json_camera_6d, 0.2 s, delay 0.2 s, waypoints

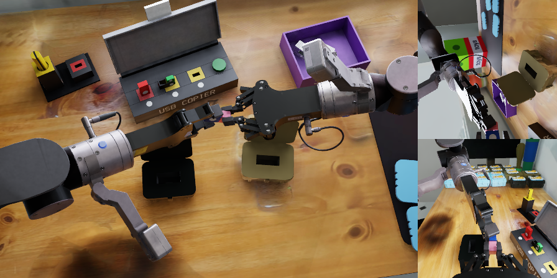R 33 -36 704, -97 15 18, -8 -93 35, 10. L -2 -31 698, 84 -32 43, -31 36 88, 33. Camera 812, 0 -36 -93
{"right": {"position": [0.033, -0.036, 0.704], "rotation": [-0.216, -0.331, -0.919, -0.079, -0.932, 0.355], "gripper": 0.010}, "left": {"position": [-0.002, -0.031, 0.698], "rotation": [0.438, 0.876, -0.203, -0.308, 0.359, 0.881], "gripper": 0.033}}

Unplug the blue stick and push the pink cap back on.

{"right": {"position": [0.035, -0.037, 0.706], "rotation": [-0.229, -0.338, -0.913, -0.076, -0.929, 0.363], "gripper": 0.000}, "left": {"position": [-0.028, -0.022, 0.685], "rotation": [0.436, 0.876, -0.204, -0.306, 0.358, 0.882], "gripper": 0.034}}
